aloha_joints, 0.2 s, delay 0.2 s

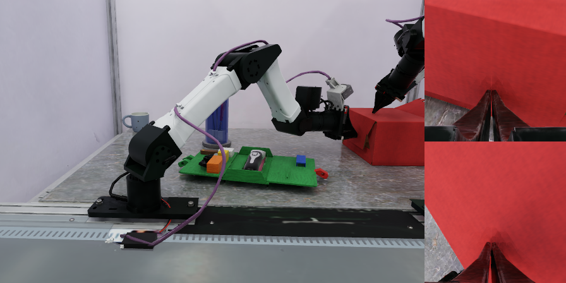R joints -5 93 67 -23 -5 45, 422 -302 142, 66 3 -75, -55 -66 -51, 0. L joints -48 146 96 47 22 2, 403 -235 70, 34 -94 -6, -94 -34 0, 0. Camera -551 157 300, 96 4 -26, 4 -100 0
[-0.837, 2.551, 1.675, 0.818, 0.382, 0.029, 0.00, -0.092, 1.623, 1.172, -0.403, -0.079, 0.787, 0.00]

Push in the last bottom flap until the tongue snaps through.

[-0.844, 2.551, 1.675, 0.818, 0.383, 0.024, 0.00, -0.095, 1.648, 1.150, -0.449, -0.055, 0.765, 0.00]
